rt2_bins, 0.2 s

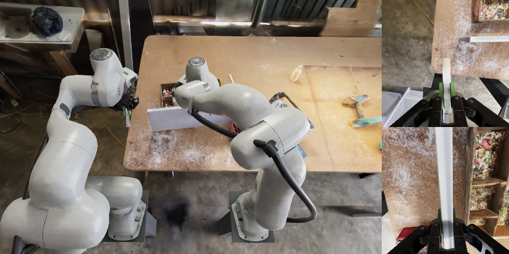R 461 -27 187, -3 -1 -100, 99 12 -3, 16. L 345 277 345, 0 0 -100, 16 -99 0, 13. Camera -186 10 1229, 46 -1 -89, 1 -100 2

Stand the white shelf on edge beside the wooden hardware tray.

0 130 129 129 128 127 128 255 128 128 128 128 128 128 255
